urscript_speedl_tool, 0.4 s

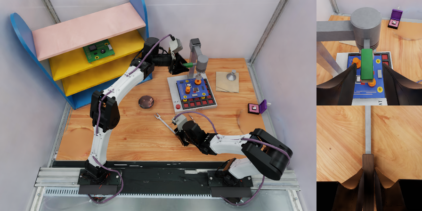R 75 945 386, -50 66 56, 75 0 67, 16. L 105 681 636, 98 17 14, 14 0 -99, 41. Camera 966, -3 85 52, 100 4 0

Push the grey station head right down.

speedl(in_tool([0.007, 0.001, -0.007, 0.00, 0.02, 0.00]), a=5) # right
rq_move(148) # right
speedl(in_tool([-0.003, -0.001, -0.001, 0.02, 0.00, 0.01]), a=5) # left
rq_move(255) # left
